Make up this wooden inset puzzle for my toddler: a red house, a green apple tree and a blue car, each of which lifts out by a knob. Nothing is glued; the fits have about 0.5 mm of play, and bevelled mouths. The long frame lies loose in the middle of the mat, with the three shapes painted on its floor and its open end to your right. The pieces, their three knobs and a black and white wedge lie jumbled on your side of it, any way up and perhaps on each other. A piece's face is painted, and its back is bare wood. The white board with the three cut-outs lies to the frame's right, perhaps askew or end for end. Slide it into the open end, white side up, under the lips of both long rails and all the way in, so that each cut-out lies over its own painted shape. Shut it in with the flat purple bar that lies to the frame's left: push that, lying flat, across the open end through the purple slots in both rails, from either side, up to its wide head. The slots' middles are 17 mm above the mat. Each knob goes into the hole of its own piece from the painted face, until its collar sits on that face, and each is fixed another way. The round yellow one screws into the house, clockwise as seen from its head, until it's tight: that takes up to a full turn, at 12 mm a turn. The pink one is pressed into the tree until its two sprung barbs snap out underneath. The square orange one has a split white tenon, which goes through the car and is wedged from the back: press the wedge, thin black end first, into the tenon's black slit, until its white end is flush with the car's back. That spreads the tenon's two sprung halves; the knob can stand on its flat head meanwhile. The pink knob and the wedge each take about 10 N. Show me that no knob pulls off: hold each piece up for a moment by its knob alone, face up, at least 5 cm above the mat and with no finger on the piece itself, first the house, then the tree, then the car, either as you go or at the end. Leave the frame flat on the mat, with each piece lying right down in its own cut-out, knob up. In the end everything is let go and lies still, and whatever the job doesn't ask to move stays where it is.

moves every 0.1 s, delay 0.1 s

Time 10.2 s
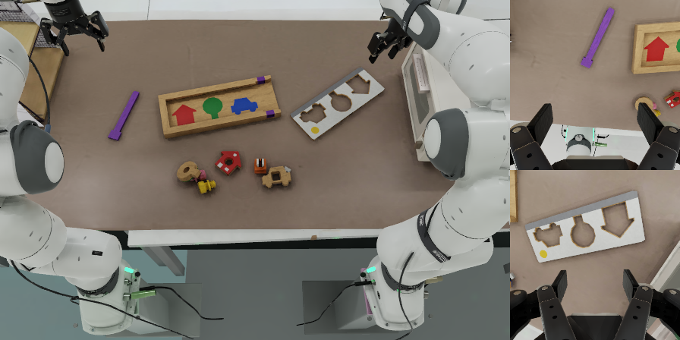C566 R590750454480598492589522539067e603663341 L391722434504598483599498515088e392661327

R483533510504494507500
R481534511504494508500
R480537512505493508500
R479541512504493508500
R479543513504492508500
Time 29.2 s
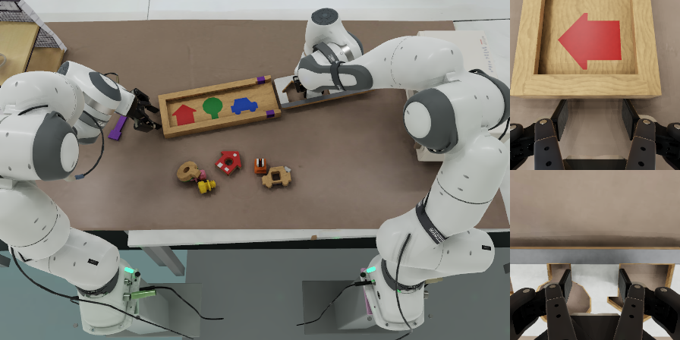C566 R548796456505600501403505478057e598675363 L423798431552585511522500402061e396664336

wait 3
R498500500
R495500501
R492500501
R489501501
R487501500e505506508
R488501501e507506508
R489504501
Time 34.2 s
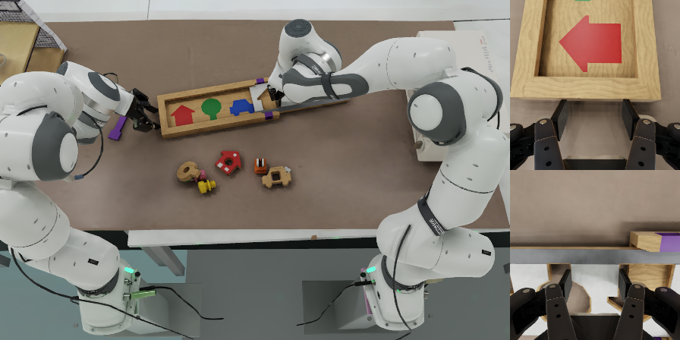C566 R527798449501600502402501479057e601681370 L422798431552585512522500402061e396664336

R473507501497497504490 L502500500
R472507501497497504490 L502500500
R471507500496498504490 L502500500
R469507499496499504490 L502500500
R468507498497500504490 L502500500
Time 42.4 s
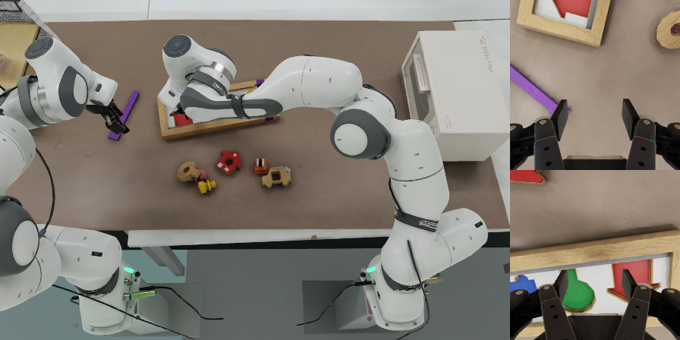C566 R457787424505600507400505499065e561699369 L405765406520598502545493411061e389661291

R525498467511516493500 L476478474499491511500
R526498465513519493500 L475478474499491511500
R527497460515522494500 L475478473499491511500
R528496457516523494500 L476477474500491511500
R529495457516522494500 L479481479500492509500
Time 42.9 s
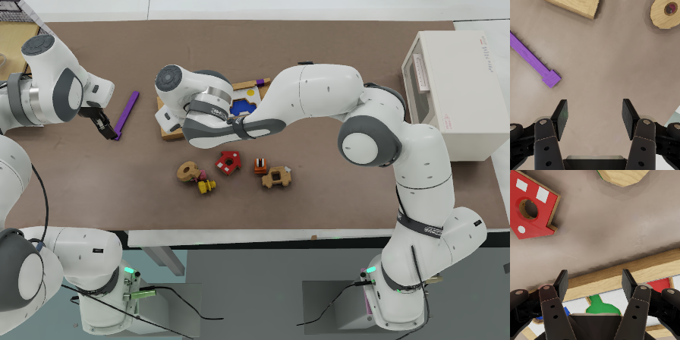C566 R462788413514598516403510521065e562690363 L400758398509600500553495415061e392664281

R530494460516521495500 L481485484501494507500
R530494464516520495500 L483489487501495506500
R529494469515519496500 L484491489501496506500
R525494479511514496500 L486494492501496505500
R523494483510512497500 L488495494501497503500
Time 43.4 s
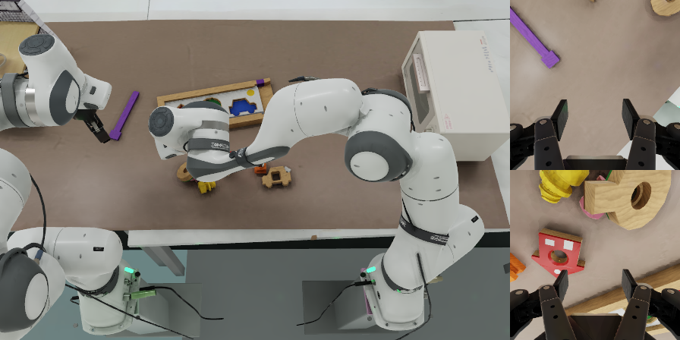C566 R467788398523593528411508546065e562682353 L397753393503600499557498418061e393667275

R522494486509511497500 L489497496501498502500
R520494488508509497500 L489497497501498502500
R518494488508508497500 L490497497501498502500
R517493489507507497500 L490497497501498502500
R516493490507507497500 L491498497
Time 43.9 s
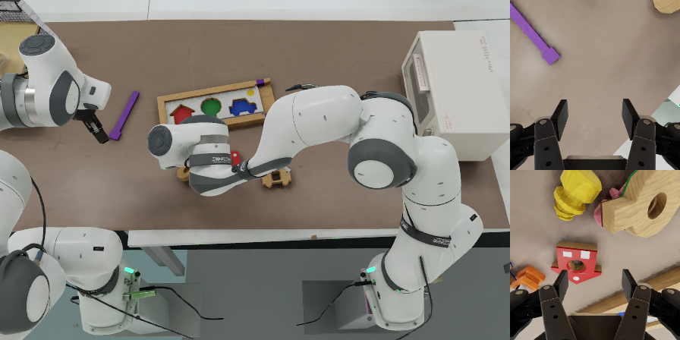C566 R471788392527591533417504556065e562680349 L396753392501600499559498419061e394667274

R515493493506505497500 L494498498
R514493494505505498500 L497500498
R514493494505505498500
R515493494506506498500 L501502499
R515493493506506497500
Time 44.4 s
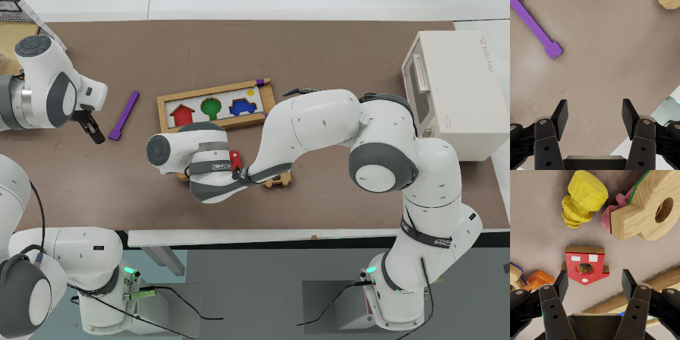C566 R472787389528589535420502560065e561679347 L394752392500600500560500420061e395668272

R514494495505504497500
R512494497504503498500
R512494499503502498500
R512493501503502498500
R511493501503502498500
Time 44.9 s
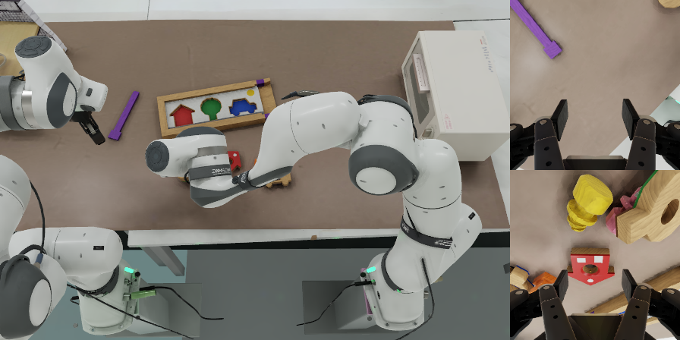C566 R473787388530588537422501562065e561678346 L394752391500600499560500420061e395668272

R511493500503502498500
R509494499
R506496499
R503498499
hold
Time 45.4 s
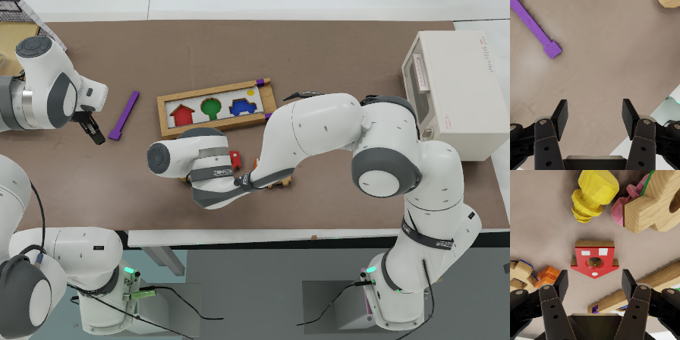C566 R475785388532586539423500564065e562677345 L394752391500600500560500420061e395668272

hold
hold
hold
hold
R499501499
R499501499
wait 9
R499506500499500500513
R500511501499500500513
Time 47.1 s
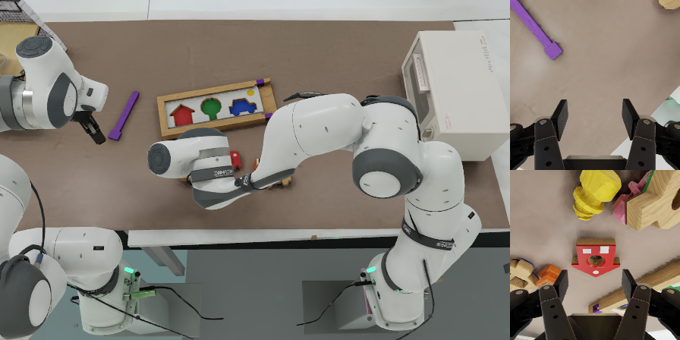C566 R476785388532586539423500564066e562677345 L394752392500600500559500420061e395668272

R501518503499500500511
R502522505
R501519507
R501518509
R501515510
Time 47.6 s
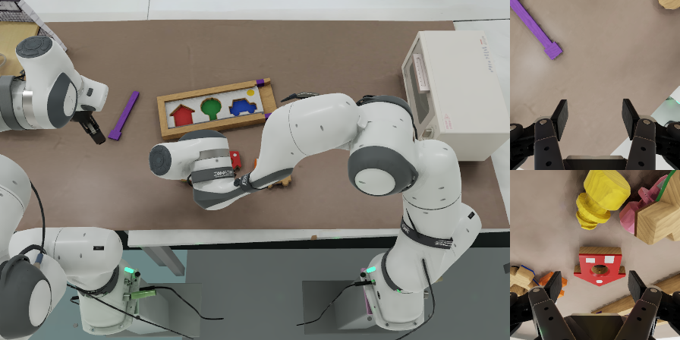C566 R477791388534587537423503564078e561679346 L394752392500600500559500420061e395668272

R501513510
R501512510
R501512510
R502512510
R501510509
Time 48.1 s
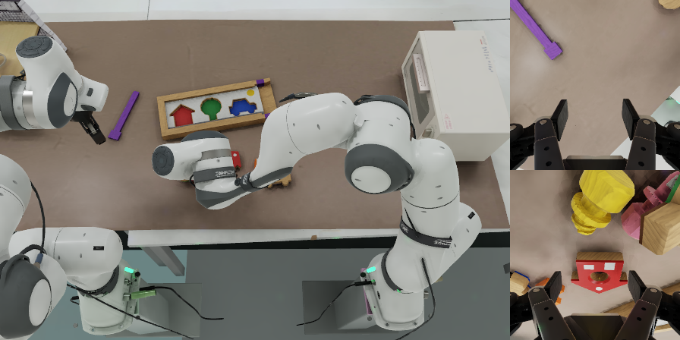C566 R478794389534587537424503564078e560680348 L394752392500600500559500420061e395668272

R501509508
R500508508
R500506508501499502500
R499505507
R499504507501499502500
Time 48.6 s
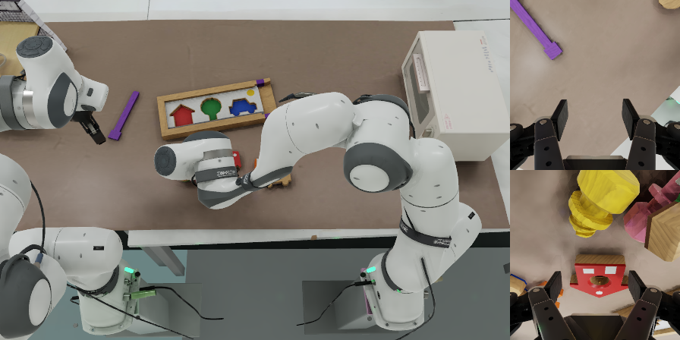C566 R479796390534587537424503564078e560680348 L394752392500600500560500420061e395668272

R499504506501499502500
R499504506501498502500
R499504506501498502500
R499503505
R500502504
hold
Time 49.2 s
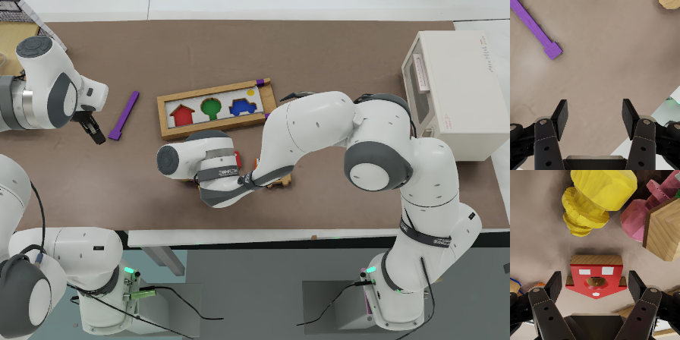C566 R478797391532587537423502564078e560681349 L394752392500600500560500420061e394668272

hold
hold
hold
R500499499501501500460
R500499499501501500460
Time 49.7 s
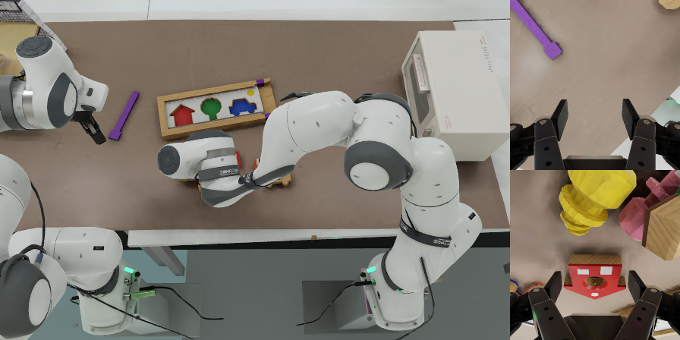C566 R478798392532587538423501563077e560681349 L394752392500600500560500420061e394668272

R500499499500500500460
R500499499500500500460
R500499499500500500460
R500499499500500500460
R500499499500500500460
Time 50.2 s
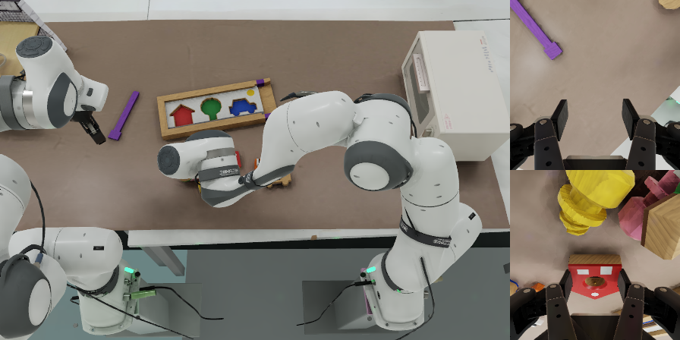C566 R478798392532587538423501564056e561680349 L394752392500600500560500420061e394668272

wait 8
R501492500
R501484500
R497470505500497500490
R493457509499494500490
R485462520497487500490
R479472529495482500490
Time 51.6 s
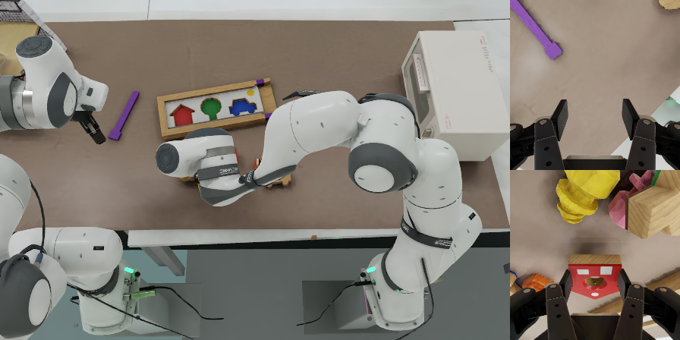C566 R476791393529587541420498561056e562679348 L394752392500600500560500420061e394668272

R482486526494484499490
R477496530495482500490
R471501533495480500490
R472503529496482500490
R469504533497481500490
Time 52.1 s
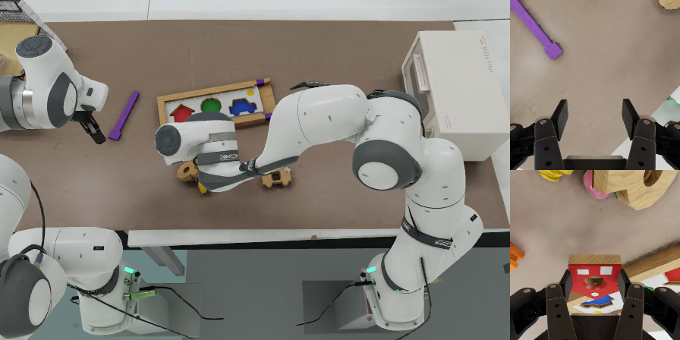C566 R469784402520588543409500542056e564678349 L394752392500600500560500420061e394668272

R465504537497478500490
R469504532497481500490
R468504535498480500490
R466503537499479500490
R472503530499483500490
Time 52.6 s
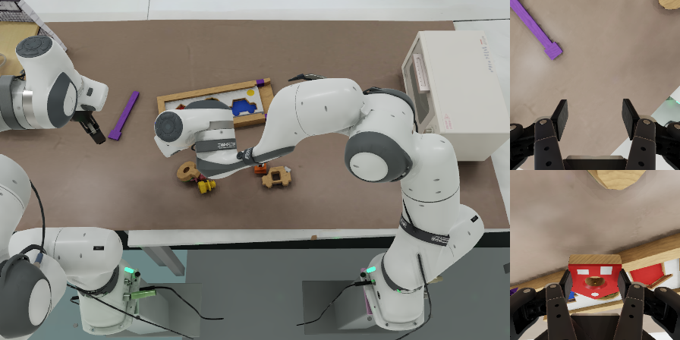C566 R460784412509589545402500520056e562682354 L394752392500600500560500420061e394668272

R472503531499483500490
R471503532500482500490
R470502534501481500490
R470503534501481500490
R473504531501483500490
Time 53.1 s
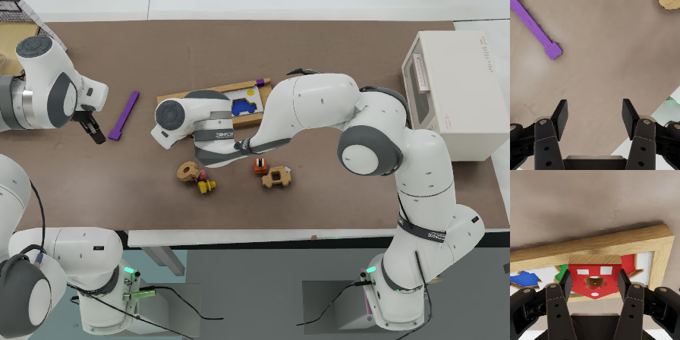C566 R451784422499588547400500498056e560687358 L394752392500600500560500420061e394668272

R475504529501485500490
R479507525501488499490
R482510521501490499490
R485514517500492500490
R488517513500494500490
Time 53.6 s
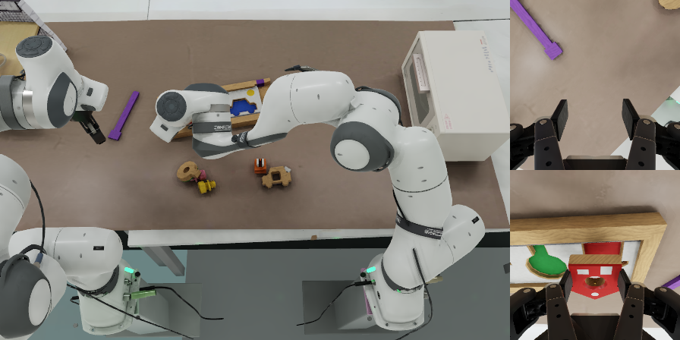C566 R445785429492587548401500484056e559692362 L394752392500600500560500420061e394668272

R491514511500496500490
R494513510500497499490
R495512510500497499490
R495512509
R495511509
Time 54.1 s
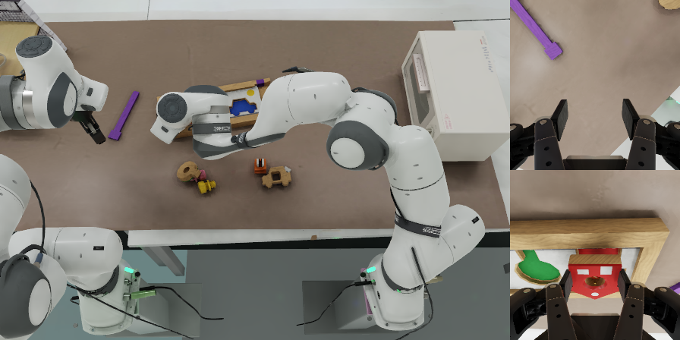C566 R443789429491587548402500481056e558695364 L394752392500600500560500420061e394668272

R495511509
R495511510
R495509510
R495507510
R495506509
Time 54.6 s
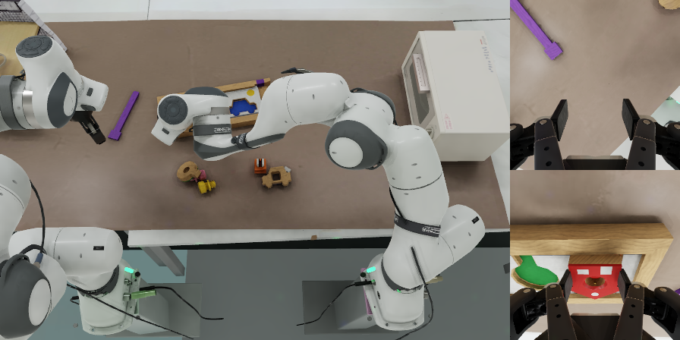C566 R443791429491588547402501481056e557696365 L394752392500600500560500420061e394668272

R495505509
R496504508
R496503506
R497501503
R498500500
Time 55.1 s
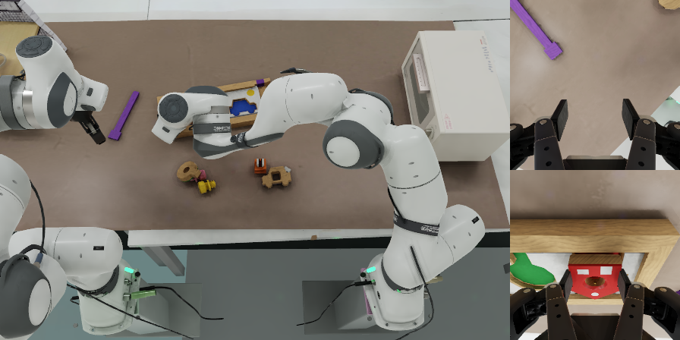C566 R442793432491587548402501479056e556698365 L394752392500600500560500420061e394668272

hold
R501499499
R502499499
R502499500
R502499500
R502499500
R502499500
R502499499
R502499499
R502499499
R502499499
R502499499
R502499499
R502499499
R502499499
R502499499
R502499499
R502500499
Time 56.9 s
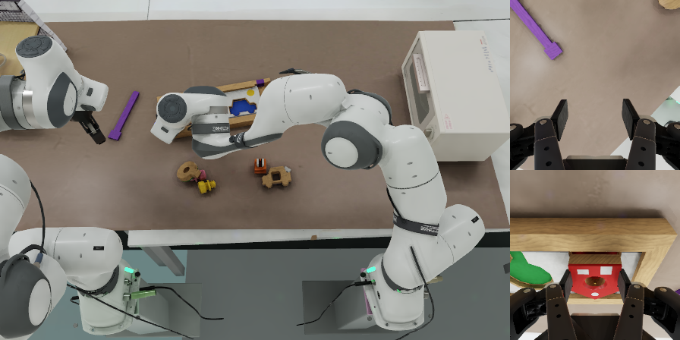C566 R441793432490587548402501479056e556699365 L394752392500600500560500420061e394668272

R502500499
R502500499
hold
hold
hold
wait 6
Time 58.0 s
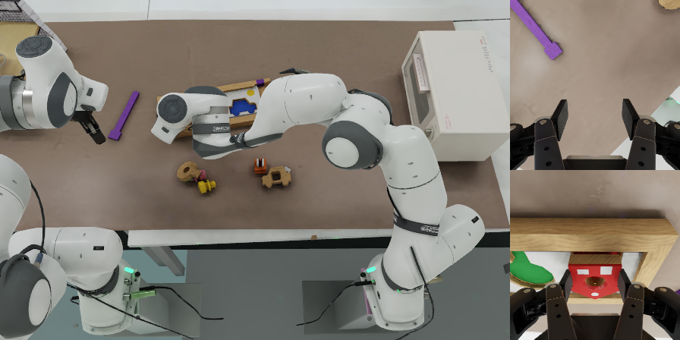C566 R442793432491587548402501479056e556698365 L394752392500600500560500420061e394668272

R497502501
R495504503
R495505503
R495506503
R495509502
R495512501
R495514500
R495513500
R494513500
R494513500
R494511501
R493509501
R493509501
R493509501
R493509501
R493509501
R493509501
R493509501
R493509501
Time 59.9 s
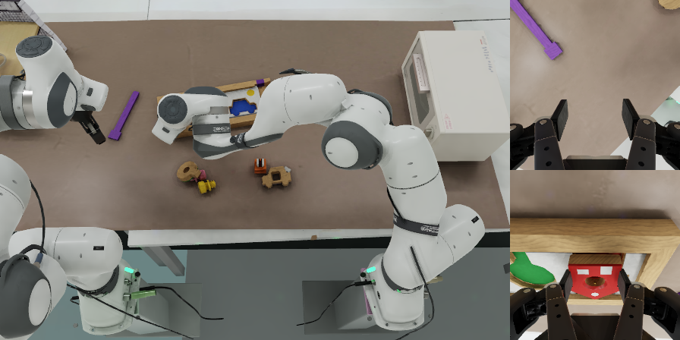C566 R442793432491587548402502479056e556699365 L394752392500600500560500420061e394668272

R494508501
R496506502
R497501502
R498499501
R498499501
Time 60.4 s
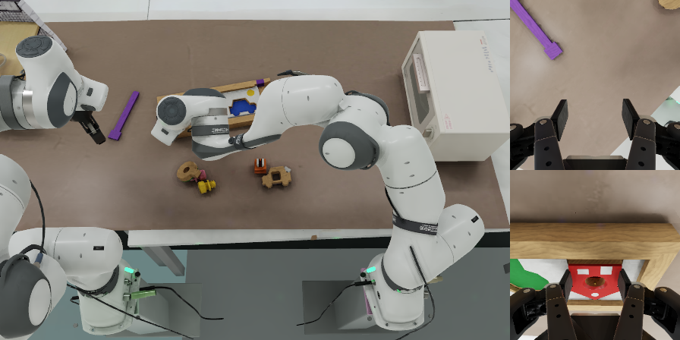C566 R441796432491587548402501479056e555700366 L394752392500600500560500420061e394668272

R498499501501500501514 L500500500500500500527
R498499501501500501510 L500500500500500500527
R498499501501500501510 L500500500500500500526
R498498501 L500500500500500500514
R499496501
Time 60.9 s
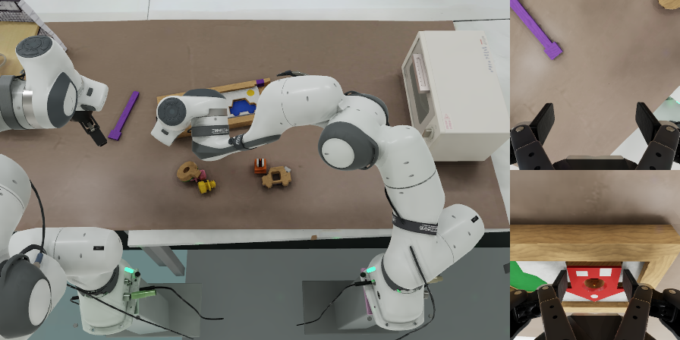C566 R441796432491587548402501479066e555701366 L394752392500600500560500420086e394668272

R500496501
R501496501
R501497500
R501497500
R501498499
R501498499
R502498499
R502498499
R502498499
R502492496
R503487493
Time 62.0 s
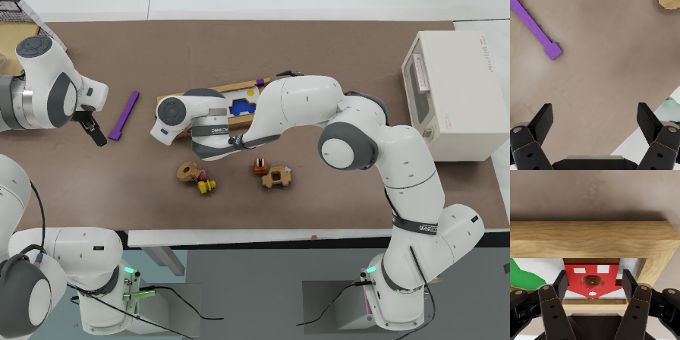C566 R440795433490587549402500479066e555700365 L394752392500600500560500420087e394668272

R508476485499501500500
R513467478498502501500
R515472477497503500500
R531479478495508502500 L505503499499502500500
R545487480492513504500 L511506499499504499500
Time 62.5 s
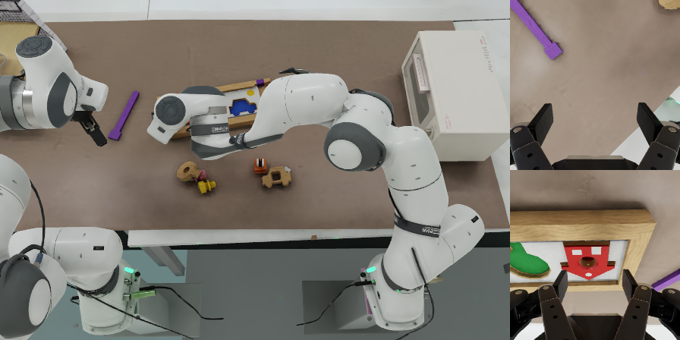C566 R440785429488585551402497481066e558694363 L394752392500600500559500420087e394668273

R546494483491513503500 L512507499499505499500
R548495484491514505500 L523514498497509497500
R547495483491514506500 L532520496496512496500
R544495481491514506500 L537523496496514496500
R545494481491514506500 L540527496496515495500
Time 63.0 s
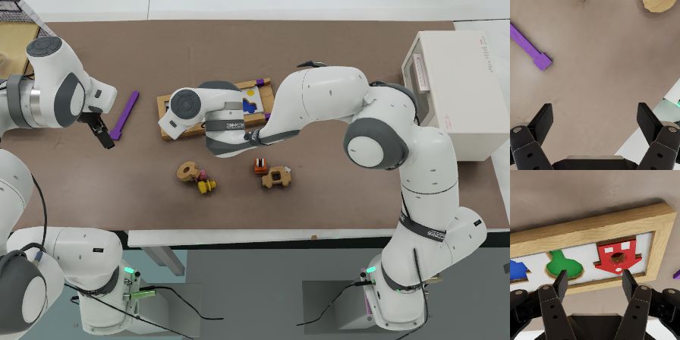C566 R454782427491588547401490500066e566684360 L402756391503600495551494414087e392666276

R544493481491515506500 L541529496496516495500
R544492481492515506500 L542530496496516494500
R535494483493511505500 L531524497498512496500
R536494483493512505500 L531525497498512495500
R538494483493513506500 L533525497498513495500
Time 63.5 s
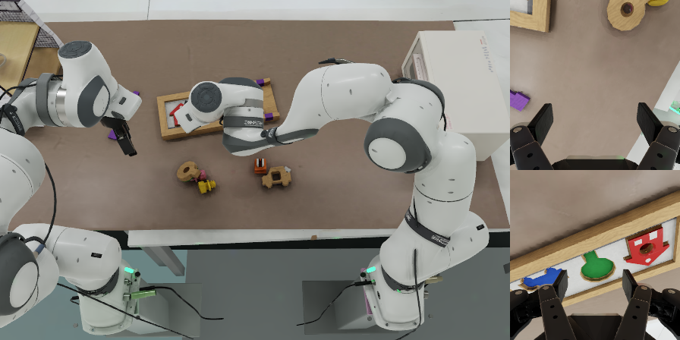C566 R467779425492590542403483517066e575676355 L416764389508599487535485408087e390663284

R540493483492515506500 L537526496498515494500
R546491483492517506500 L540528495498515493500
R550489482492518507500 L542530496497516493500
R544489483494516506500 L534525497498513494500
R546489483494516506500 L531524498498512494500
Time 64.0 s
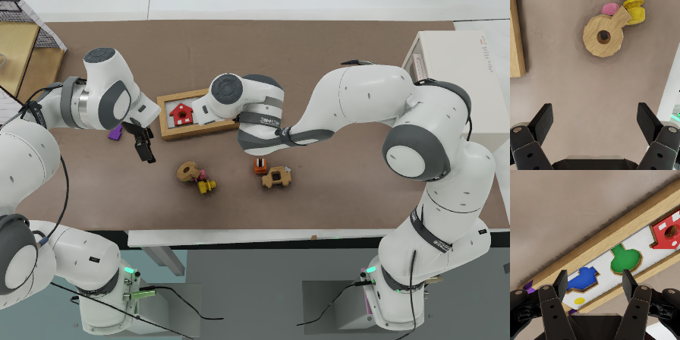C566 R481776423493593536410478537066e582669347 L431773387513597481516479404087e390661293

R547489482493518506500 L531521499499512494500
R541491483494516505500 L526516501500510495500
R544489484495517505500 L525515501500509495500
R545489483494518505500 L525514501500509495500
R540490485495515505500 L521512501500507495500
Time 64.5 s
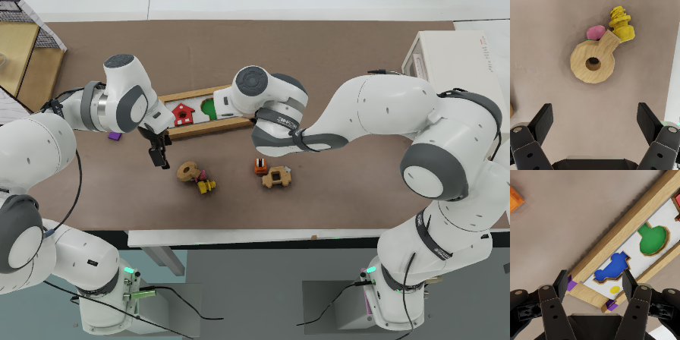C566 R494774420494595531420476556066e587664337 L439779386516596476505475403087e391660301

R542489486496515504500 L518510502500506496500
R545489486495516505500 L515508502501505497500
R540490487496514504500 L511506503501504497500
R543489488496515504500 L511506502501504497500
R546488487495516504500 L511506502501504497500
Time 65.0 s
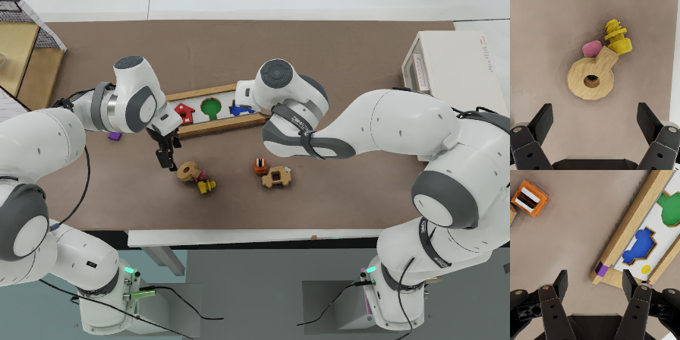C566 R508770417495596526437476574066e590660324 L444781386517595474498474404087e393659306

R541490488495514503500 L510506502501503497500
R544489487495514502500 L508505502502502498500
R545488485494516503500 L506504502502502498500
R539490485495514502500 L505503502
R541489484495515503500 L504502502
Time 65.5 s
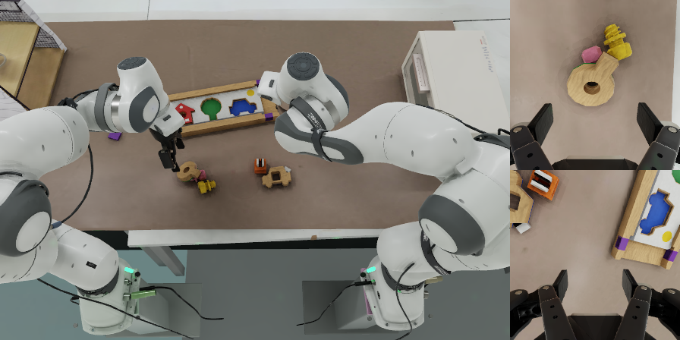C566 R523767416495597523455478587066e592659312 L446783386518595473495473404087e393659308

R542489482494516503500e510502465 L504502502
R537490483494515503500e509502470 L504502502
R538489483494516503500 L503502501
R537489481493518504500 L501502500
R531490481494516504500
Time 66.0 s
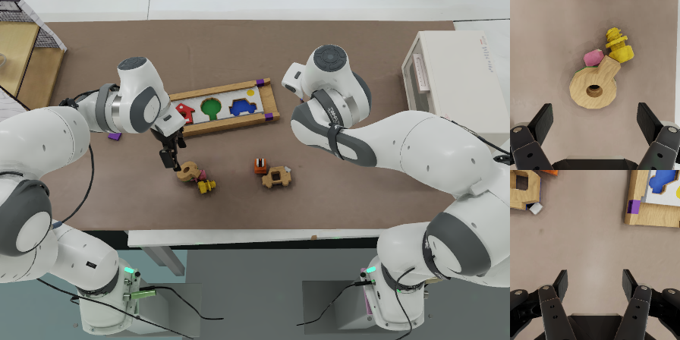C566 R541764414498598518477482596066e595660302 L447783387519595474494475403087e393659308

R534489481494517504500
R537489481494518504500
R533490482495516503500
R536489483495517503500
R538489482494519503500
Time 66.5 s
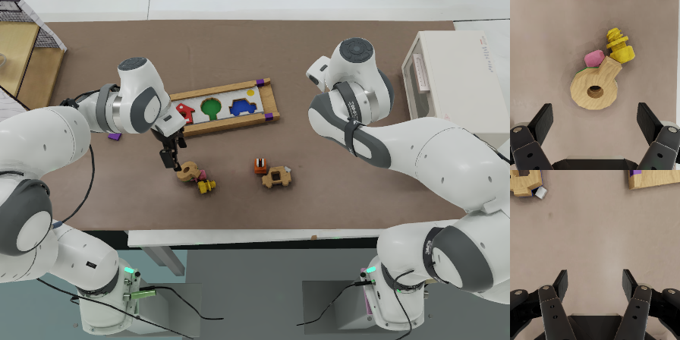C566 R553761411499599513496487599066e597661296 L447783387519595474494475403087e394659308

R531490483495516503500
R533489484495517503500
R535489483494518504500
R526491484495514504500
R526491485495514504500
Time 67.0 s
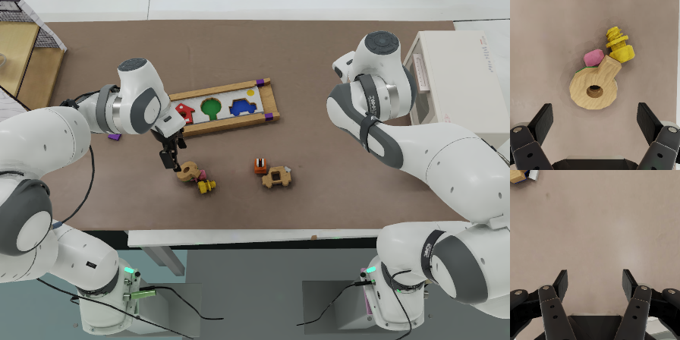C566 R568757408501600508519492598066e597662290 L447783386519595474494475403087e394659308

R525491485495514503500
R518493486496511503500
R517493487497510503500
R516493488497510503500
R511494488497507502500
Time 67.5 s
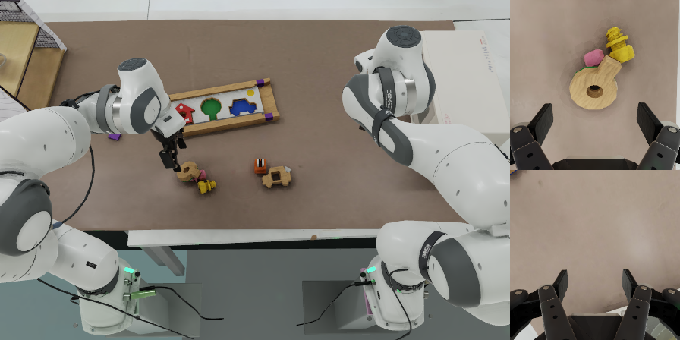C566 R578755407501600505534495594066e596663287 L447783386519595474494475403087e394659308

R510494489497506502500
R510494489497506502500
R510494489497506502500
R510494490498506502500
R509494491498505502500
